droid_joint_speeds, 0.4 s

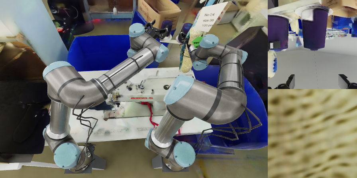R joints 60 -78 90 -13 60 -180, 743 -415 859, 100 0 1, 0 100 -1, 88. L joints 42 -61 61 -5 78 -179, 725 -218 919, 81 -58 9, 58 81 -1, 87. Camera -82 -25 1459, 52 -2 -86, -1 -100 2

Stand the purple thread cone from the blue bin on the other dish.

[-0.09, -0.19, 0.06, 0.14, -0.09, 0.00, 0.00, 0.00, 0.00, 0.00, 0.00, 0.00, 0.00, 0.00]
